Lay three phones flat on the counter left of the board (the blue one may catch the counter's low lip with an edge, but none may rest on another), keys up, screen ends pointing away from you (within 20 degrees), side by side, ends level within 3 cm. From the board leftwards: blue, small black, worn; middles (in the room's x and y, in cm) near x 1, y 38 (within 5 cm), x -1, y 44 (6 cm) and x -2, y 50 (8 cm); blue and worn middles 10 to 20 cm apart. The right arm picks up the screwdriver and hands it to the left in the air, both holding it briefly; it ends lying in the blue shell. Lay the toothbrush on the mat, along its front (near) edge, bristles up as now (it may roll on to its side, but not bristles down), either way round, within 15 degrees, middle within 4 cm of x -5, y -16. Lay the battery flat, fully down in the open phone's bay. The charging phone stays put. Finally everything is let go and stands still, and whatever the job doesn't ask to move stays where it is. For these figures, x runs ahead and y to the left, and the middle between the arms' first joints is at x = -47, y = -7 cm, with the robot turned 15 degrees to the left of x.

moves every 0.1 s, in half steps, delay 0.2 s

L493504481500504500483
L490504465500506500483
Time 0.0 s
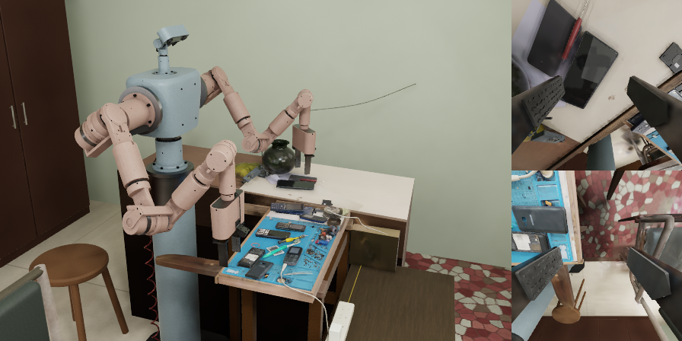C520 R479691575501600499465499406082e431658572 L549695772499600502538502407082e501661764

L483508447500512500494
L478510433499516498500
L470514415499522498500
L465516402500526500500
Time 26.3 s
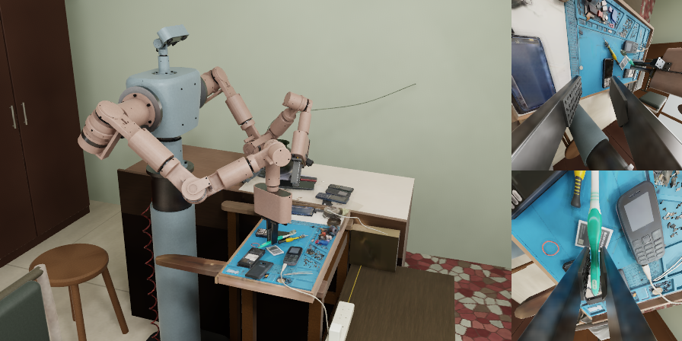C520 R512707628501600499569498428011e453648599 L535682698484579441478439424035e508663779

R447498495500476500490
R437498495500468500490
R425500493500460500490
R416504492500454500490
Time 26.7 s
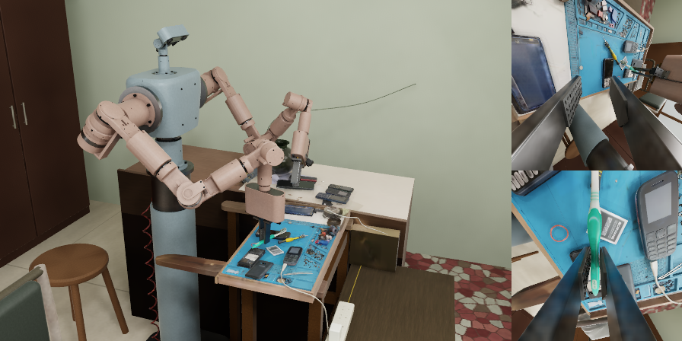C520 R502706628502600500580499441011e449652594 L535682698484579441478439424035e508663779

R426520490498466501490
R440532492498476501490
R463538496500488500490
R484544497
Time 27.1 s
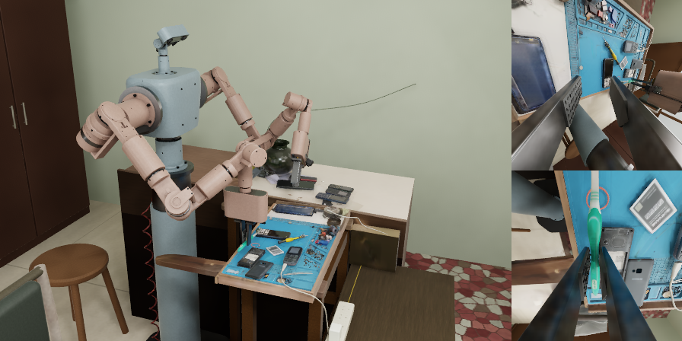C520 R488709627502600500593498465011e441657587 L535682698484579441478439424035e508663779

R494534500
R496522499
R498510501
hold
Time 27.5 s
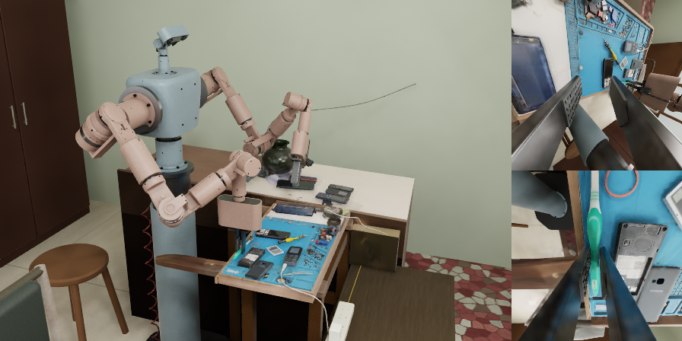C520 R486716627502600500594498466011e437661585 L535682698484579441478439424035e508663779

hold
hold
R499500498500500500514
R500500500500500500508
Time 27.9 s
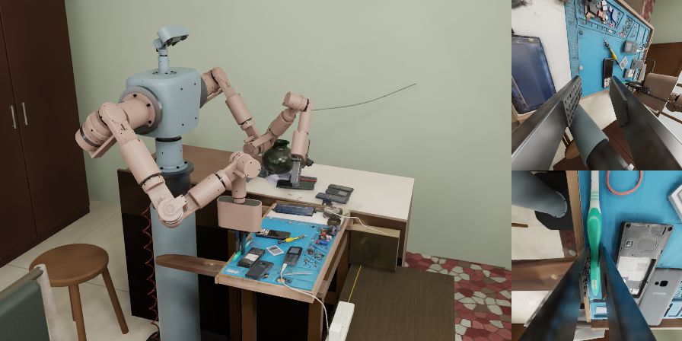C520 R485716627502600500594498466011e436661585 L535682698484579441478439424035e508663779

hold
hold
hold
hold
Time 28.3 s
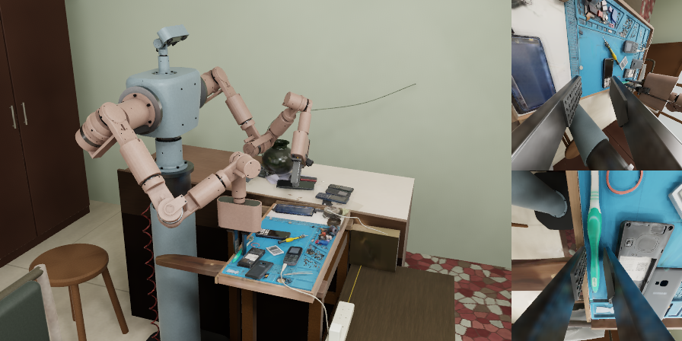C520 R485716627502600500594498466020e437661585 L535682698484579441478439424035e508663779

hold
R500482500
R502464499
R518450508500502500505
R531442516502506499505
R559454530504518499500
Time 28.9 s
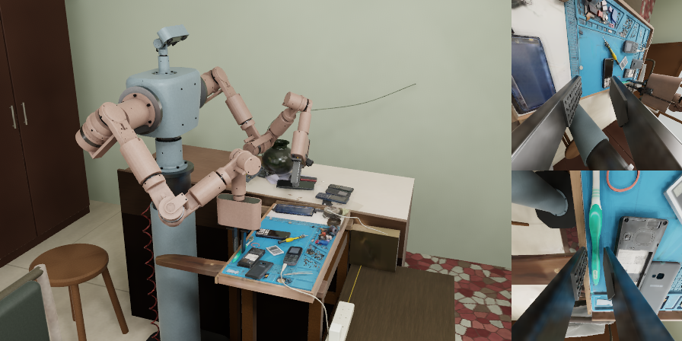C520 R486711626501600499594499465022e440658587 L535682698484579441478439424035e508663779

R583470541505528496500
R595482551507534495500
R599488556507538495500
R599492556507540495500
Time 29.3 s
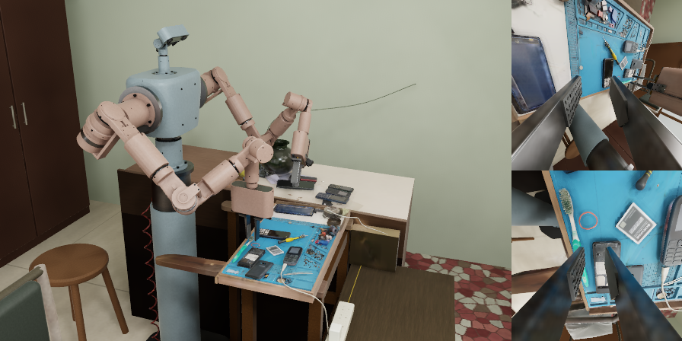C520 R501704634503600503585499448024e449652596 L535682698484579441478439424035e508663779

R601494555509540495500
R593500552506536494500
R585504548504532494500
R570506541503524497500
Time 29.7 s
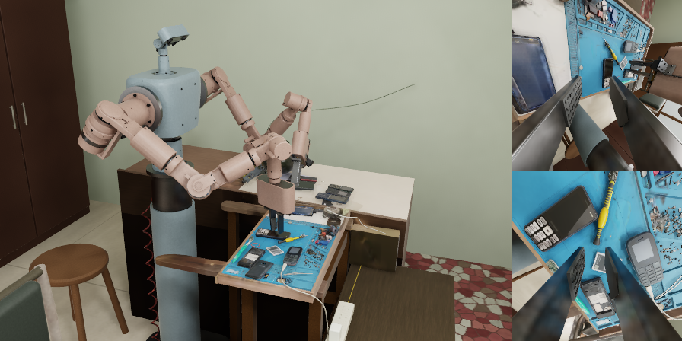C520 R522704645508599506566499425024e457645610 L535682698484579441478439424035e508663779

R560506536503518497500
R545504526503514497500
R533502522501510497500
R517500511
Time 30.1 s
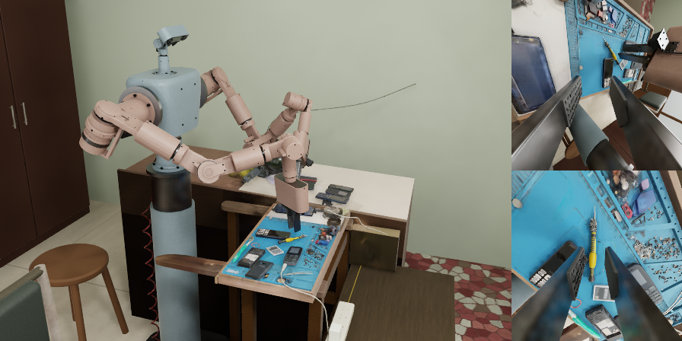C520 R535706652512599507553499415024e462637620 L535682698484579441478439424035e508663779

R504498505e505486496
Re504492492
hold
hold
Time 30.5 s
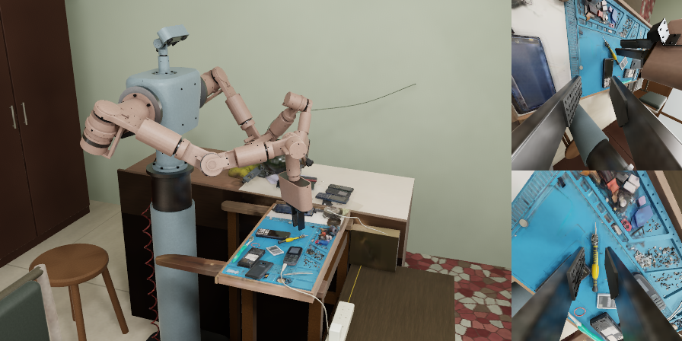C520 R537706655512599507552500414024e463633622 L535682698484579441478439424035e508663779

hold
hold
hold
R498516494
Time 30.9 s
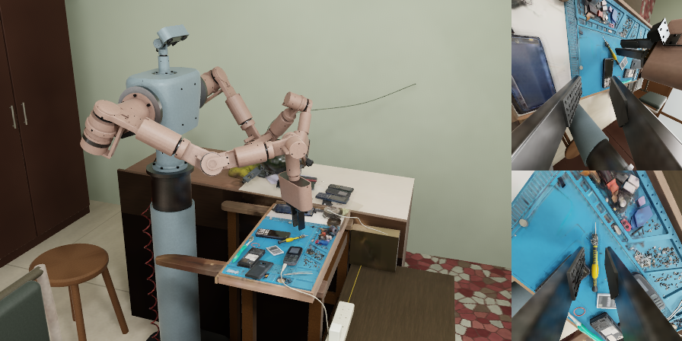C520 R537706654513599507552499414024e463634622 L535682698484579441478439424035e508663779

R495534491500502500500
R493544492
R494548494
R497538499
R497528499
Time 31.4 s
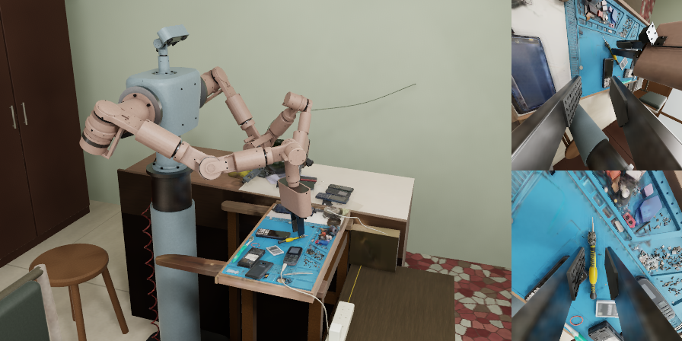C520 R536713653513599507551499414024e462636621 L535682698484579441478439424035e508663779

R498512501500500500477
R498504501500500500477
R500502500500500500494
R500500500500500500494
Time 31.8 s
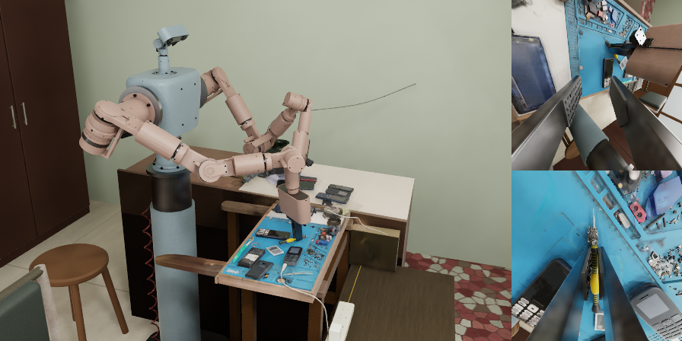C520 R536717652513599507551499414007e461638621 L535682698484579441478439424035e508663779

R500500500500500500494
R498482501
R499464503
R495460515e506484494
R488460526e506488498
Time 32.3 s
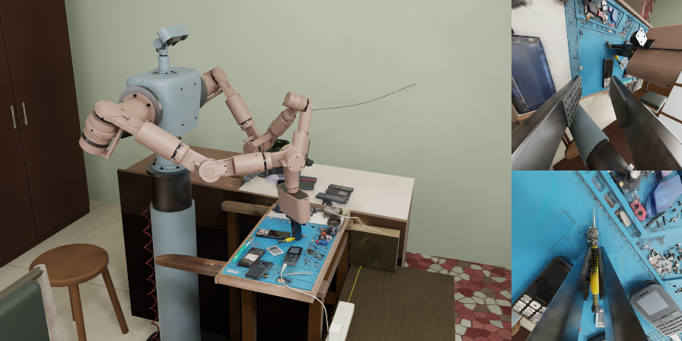C520 R535714652512599506551499414007e461638621 L535682698484579441478439424035e508663779

R492478518
R499494504
hold
hold
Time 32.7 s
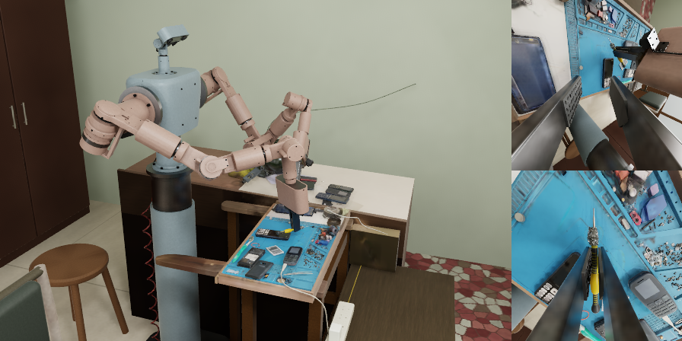C520 R534709655513599506550499414007e462636620 L535682698484579441478439424035e508663779

hold
R495488510513516508494
R490478520528530518494
R491474522536534517494
R492476520539536514494
R491480516540536511494 L488500485
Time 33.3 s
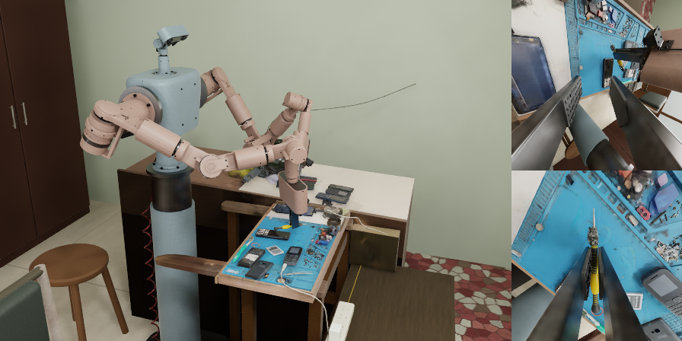C520 R532705659506598521534518408007e462636619 L535682698484579441478439424035e508663779

R491480516539536509494 L478500468e497500492
R491482516540536505494 L465500451e494500483
R491482516539536503494 L458500441
R489484517540536500494e439584473 L457500439
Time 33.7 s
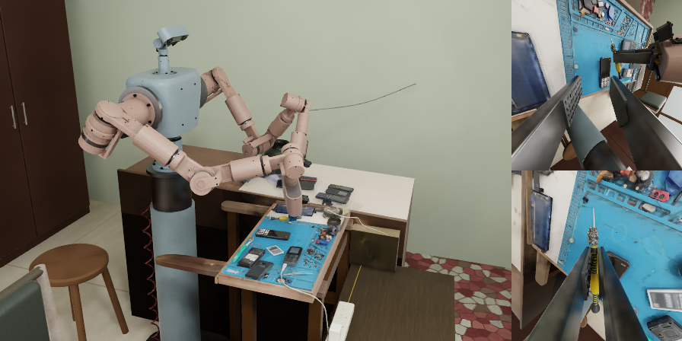C520 R531700664510588547506547412007e457646613 L531682692484579441478439424035e507663776

R490482519541536496494e428588483 L458498443
R486484515536532494494 L467498456e503494490
R487484517531530493494 L478500468e512492504
R491494510518516496494 L492504488
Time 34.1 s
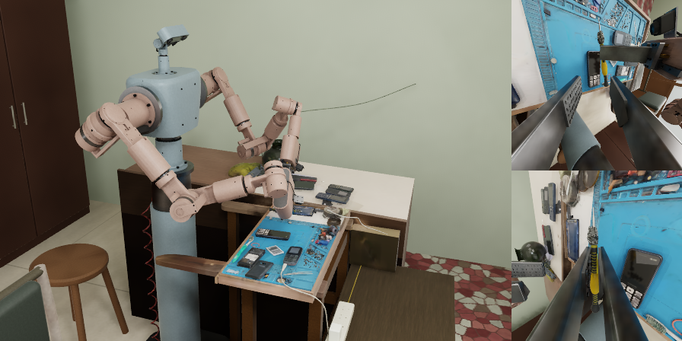C520 R529695668526570566486570430007e445662610 L523682680484579441478439424035e504663771

R494502502504504501494
hold
hold
hold
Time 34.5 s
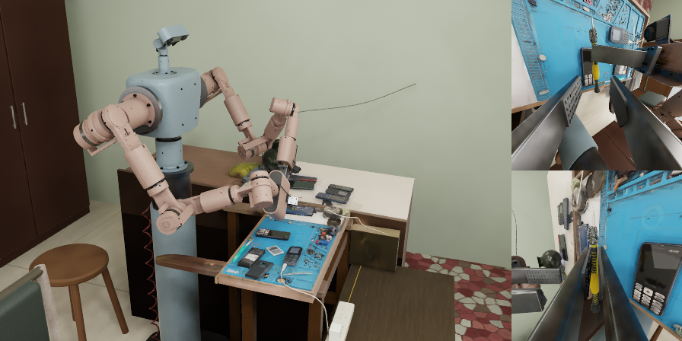C520 R528694670532565569482576437007e438669611 L522682679484579441478439424034e505663771

hold
L497512492
L496524482
L493536475
L491542469e503502509
L492538471e509498514
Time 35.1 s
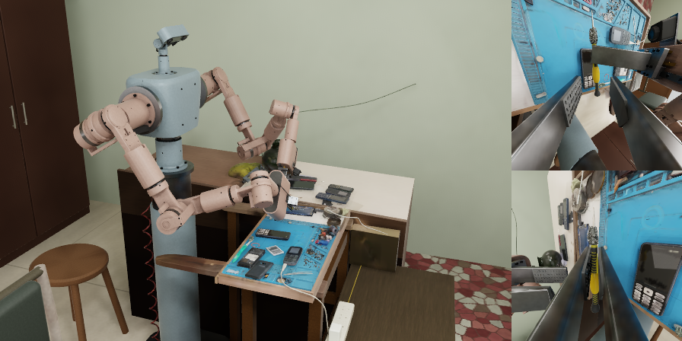C520 R528694670532565569482576437007e438669611 L521686676484579441478439424034e505663771

L494536479
L494526483
L495520487
L497510492502500499472e512494509
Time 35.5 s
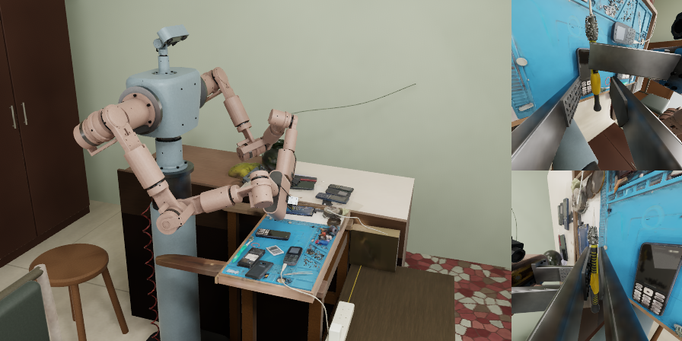C520 R528694670532565569482576437007e438669611 L520693670484579441478439424034e505664772

L499502498502500499472e514492510
L503500501500500500492
L500500500500500500495
L500500500500500500495
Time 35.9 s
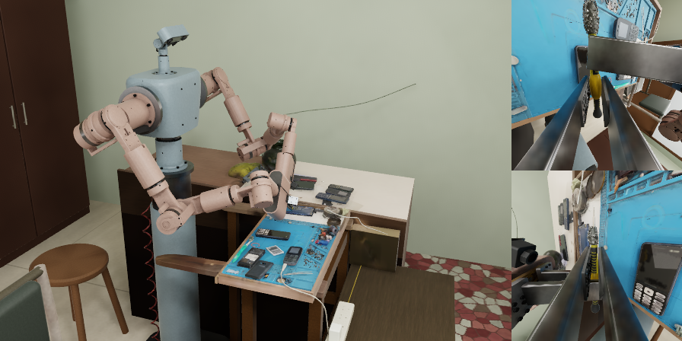C520 R528694670532565569482576437007e438669611 L519694669484580442478440423013e505664772

L500500500500500500495
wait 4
R500500500500500500522
R500502500500500500522
R500502500500500500509
hold
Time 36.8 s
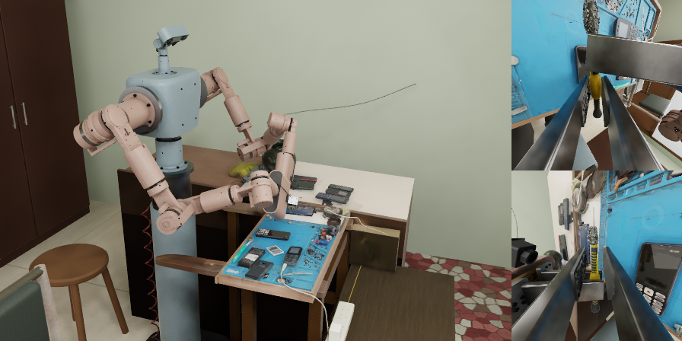C520 R528694670532565569482576437028e438669611 L519694669484580442478440423013e505664772

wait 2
R493490487
R489478474
R483478457496504501500
R479478442492508503500 Le516492515
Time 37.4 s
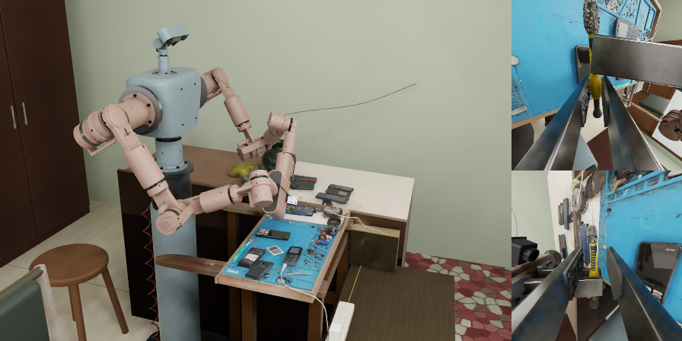C520 R527692667532565569482576437028e438669609 L519694669484580442478440423013e506663773

R477500425476524515522 L505504520506500498490e525486523
R476520415459542527522 L512508538511500496490
R477526419452546532507 L517510553518500496490
R481528424453546536500 L521510565523500494490
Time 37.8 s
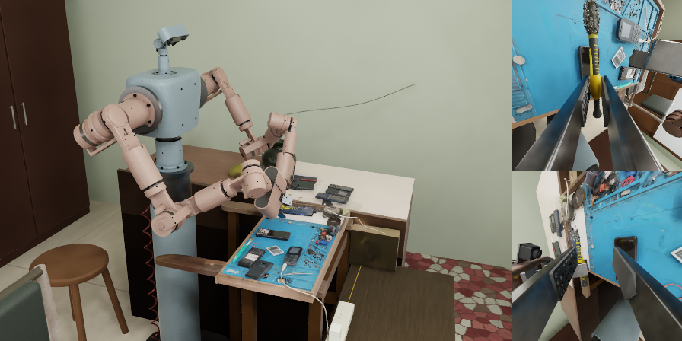C520 R522692652535579550460561432050e439667605 L520696673485582445478443421013e508661775

R483526428459544540500 L526512580533500490490
R481528430464544543500 L528516590538500488490
R485532446473536537500 L534516600544500486490
R490534461480528533500 L535518611548500487490
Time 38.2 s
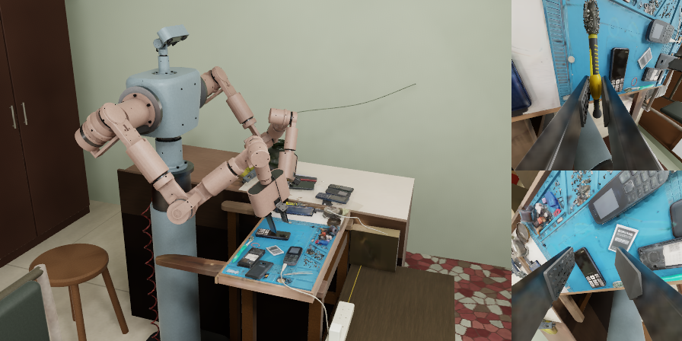C520 R517699636517598513423522439050e447659607 L525698689490593465474464410013e514656776

R494532479487520524500 L535522602542500487490
R498528494493514515500 L531526593536500489490
R500514500496506508500 L522542568523500494490e491518510
L516556545509500497490e478538516
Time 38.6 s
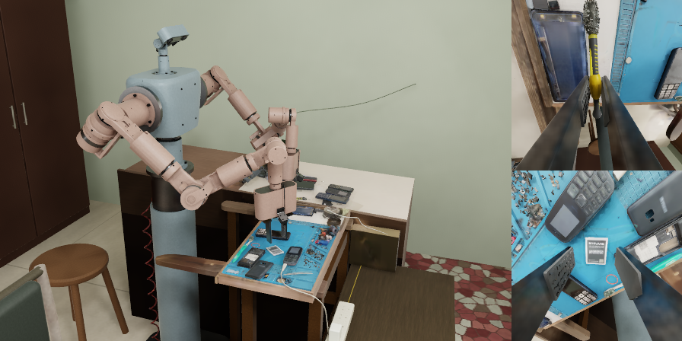C520 R515706630499600501412500452050e453652611 L532703712499600496472496404013e517652777

L504556524
L500550511
L499536504
L499524503
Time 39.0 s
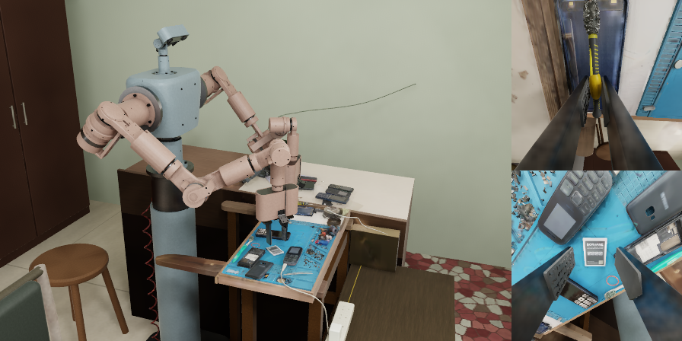C520 R515707630498600500412499452050e454650612 L534714718500600500472501404013e515656779

Re500498487 L501512502e487512494
Re500498487 L503504501e491508493
hold
hold
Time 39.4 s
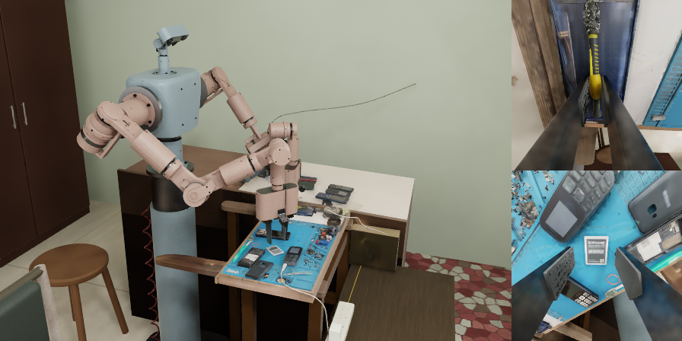C520 R515706631499600501412499452050e454650612 L534717718501600500472501404013e513658780

hold
hold
R500518500 L500500500500500500516
R500536500500502500500 L500500500500500500516
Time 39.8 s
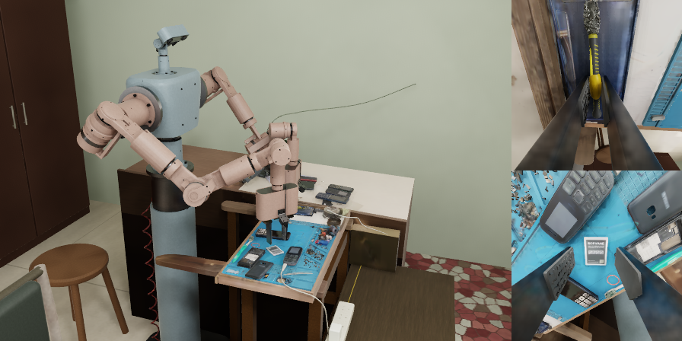C520 R515706631499600500412499452050e454651612 L534717718501600501472501404013e513659780

R498546501 L500500500500500500506
R498548501
R497538499 L500484500
R498526501 L500468500e499496485
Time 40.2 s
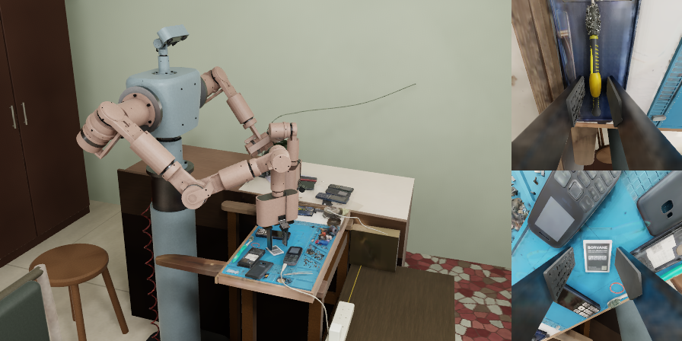C520 R516714631499600501412499453050e453653612 L534717718501600501472501404027e513658779

R498514501 L505446502e504486482
R498504501 L507432502
R500502500500500500483 L522418513
R500502500500500500483 L532410525
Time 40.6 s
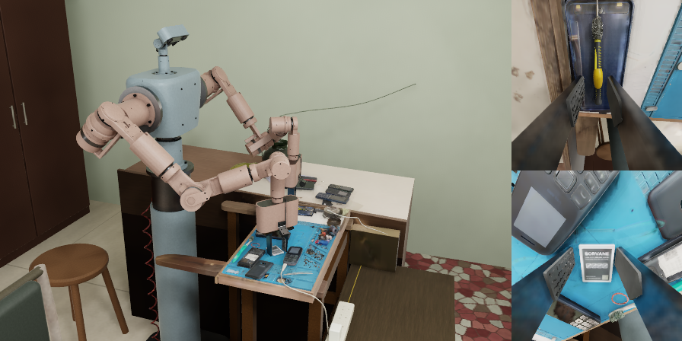C520 R516717631499600501412499453050e452654612 L535707719500600501472501404027e515655778

R500502500500500500492 L546412533
R498498501500500500494e499498485 L555418540
R500488500500500500494e503494484 L550430537
R499478498500500500494 L542442534
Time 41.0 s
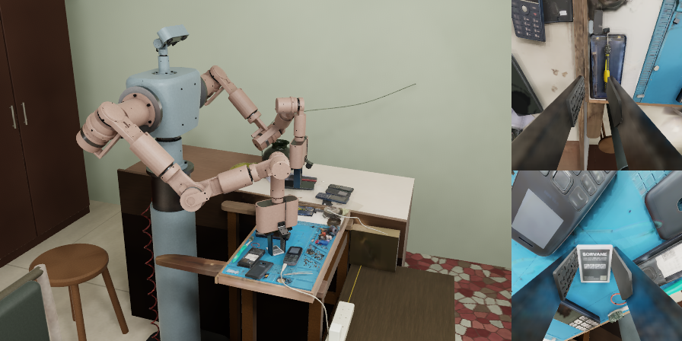C520 R515717631499600500412499453039e452654612 L543689725500600501472501404027e521646778

R499466498499500498504 L532456525
R497456497 L526466518
R488462491 L512482509
R481472488 L503494503
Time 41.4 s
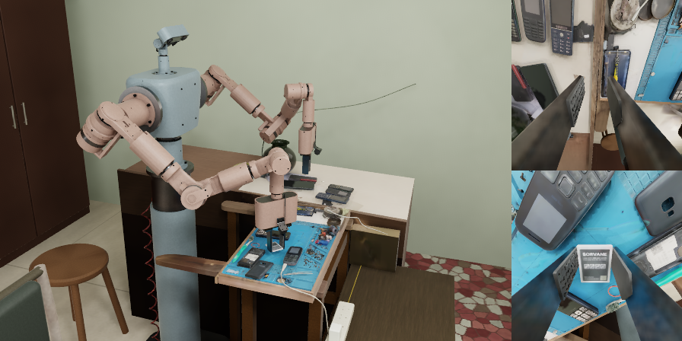C520 R514711631499600500412499453039e452653610 L550680731501600501472501404027e526639780

R488486490
R497498497
hold
hold
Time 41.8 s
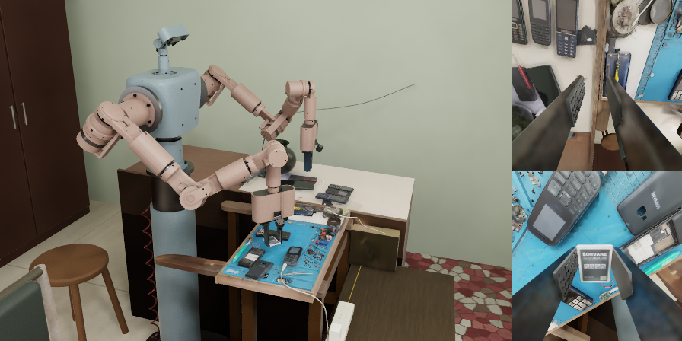C520 R512707629499600499412499453039e452653608 L551678731501600500472501404027e526638781

R483496493501522502500
R466492487501544502500
R456496484500560500500
R452498483500572500500
R450504486500574500500
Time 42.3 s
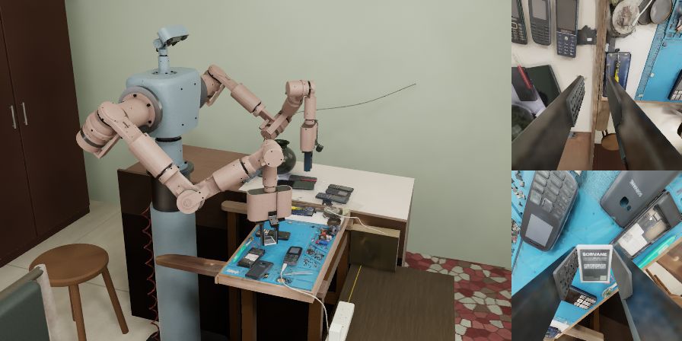C520 R507706627499600500402499482039e449657608 L551678731501600500472501404027e526638781

R450510486503572501500
R458516490503554501500
R467518491500538500500
R483512495500520500500
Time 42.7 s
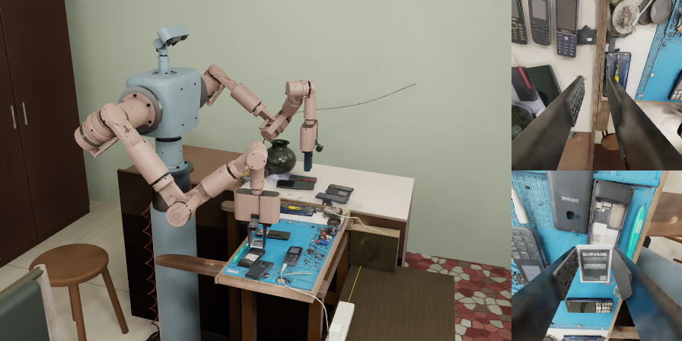C520 R498708623498600502406498533039e443664611 L551678731501600500472501404027e526638781

R496504499
hold
hold
R493506487
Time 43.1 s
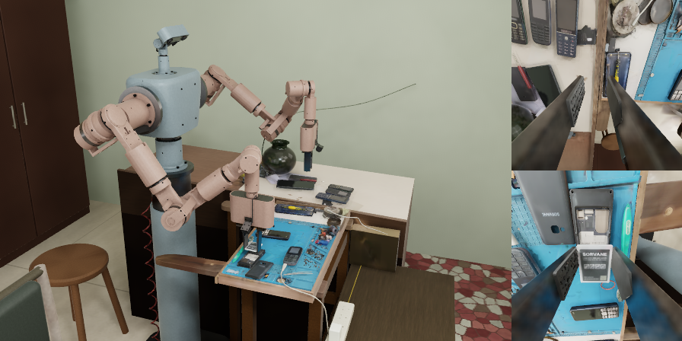C520 R495709623498600502409498541039e440667611 L551678731501600500472501404027e526638781

R488510472
R487516464
R487520462
R489520476
R495520491498498501500
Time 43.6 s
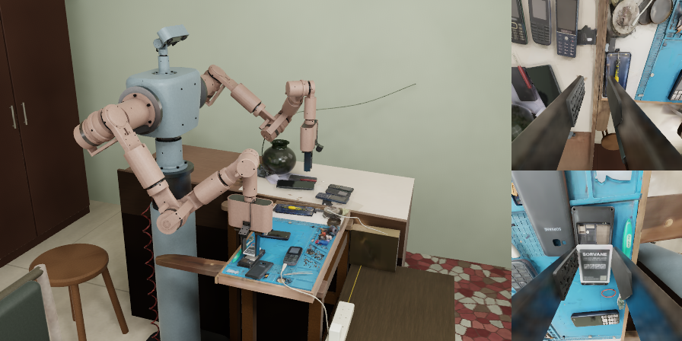C520 R493712617499600502409498541039e438669609 L551678731501600500472501404027e526638781

R497512499
hold
hold
hold
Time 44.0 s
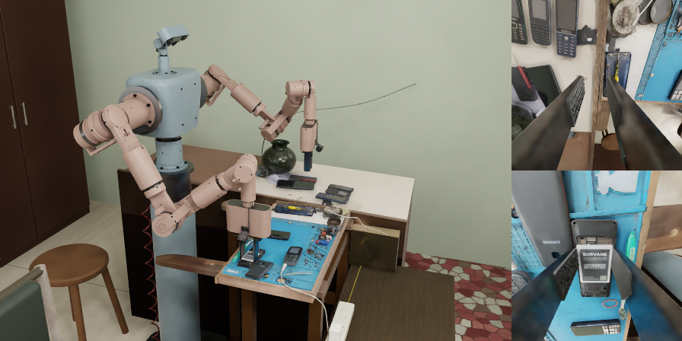C520 R493714615499600501409499541039e436670607 L551678731501600500472501404027e526638781

R499502498
R498504494
R499502496500500500514
R499502498500502500507
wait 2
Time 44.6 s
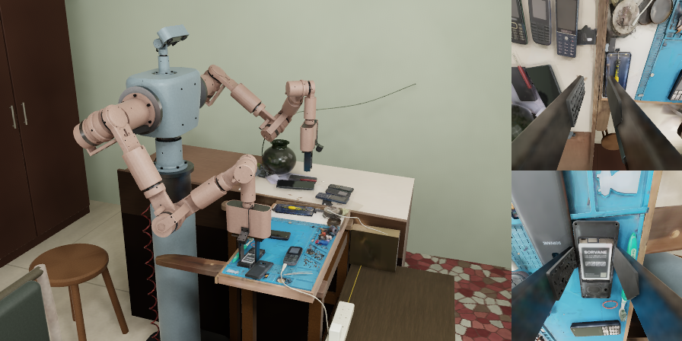C520 R493714615499600501409499540049e435670607 L551678731501600500472501404027e526638781

hold
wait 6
R500484500
R500468500
R500450500
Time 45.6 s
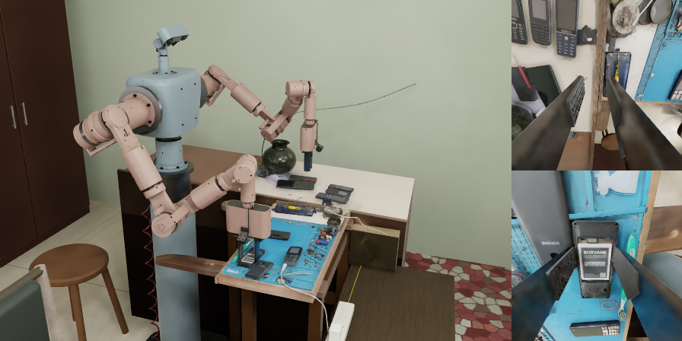C520 R492714615498600501409498541047e436669607 L551678731501600500472501404027e526638781

R501436497
R504440499
R504450499
R502472499e514484485
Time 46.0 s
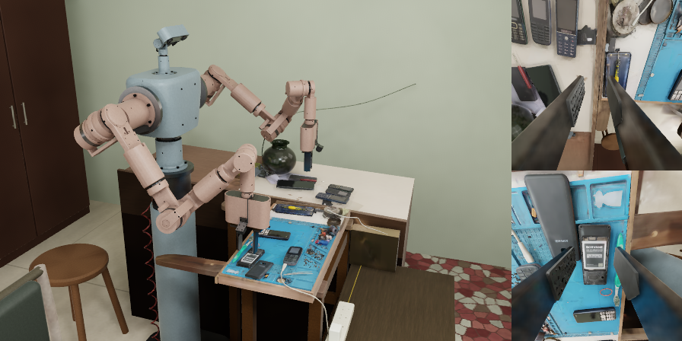C520 R492703614498600501409498541047e440666606 L551678731501600500472501404027e526638781

R502492499e505492485
hold
hold
hold
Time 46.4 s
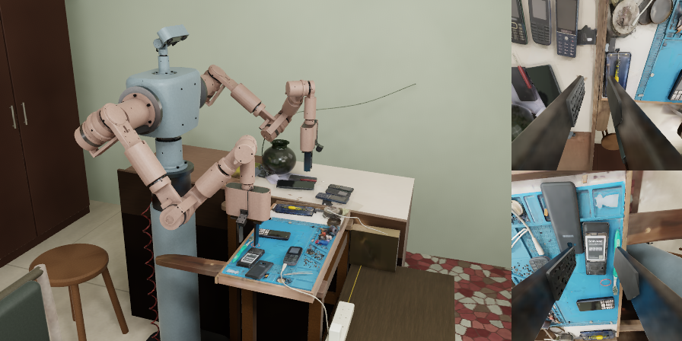C520 R492699615499600501409498541047e443663604 L551678731501600500472501404027e526638781

hold
hold
hold
hold
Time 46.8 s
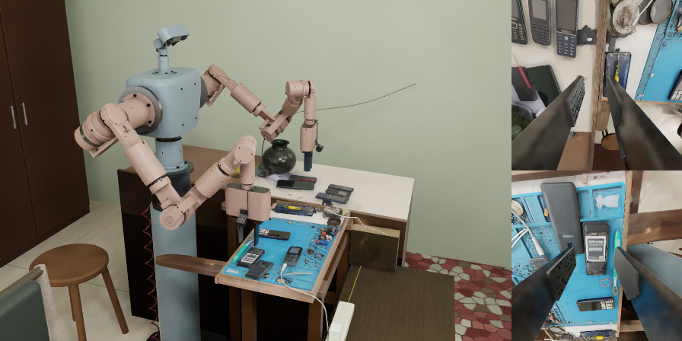C520 R492699615499600501409498541047e443663604 L551678731501600500472501404027e526638781

hold
hold
hold
hold
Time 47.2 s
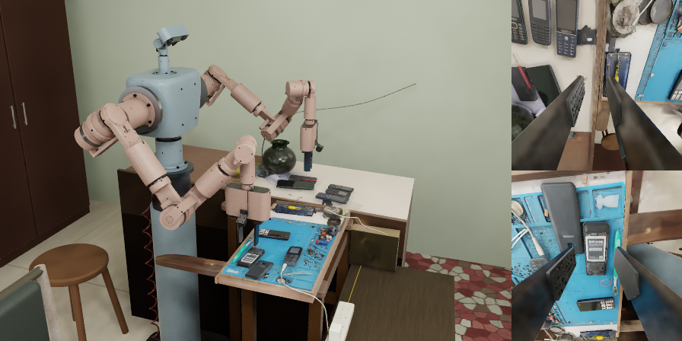C520 R492699615499600501409498541047e443663604 L551678731501600500472501404027e526638781

hold
hold
hold
hold
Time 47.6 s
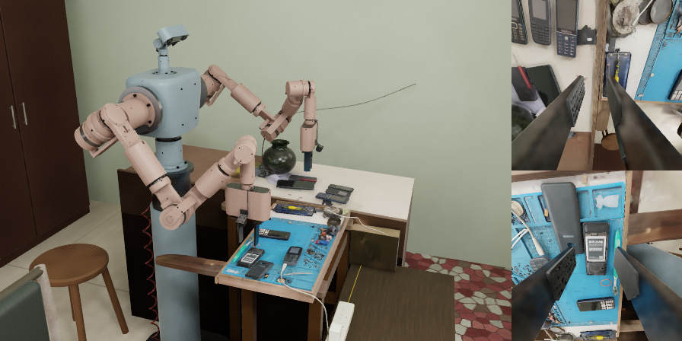C520 R492699615499600501409498541047e443663604 L551678731501600500472501404027e526638781

done
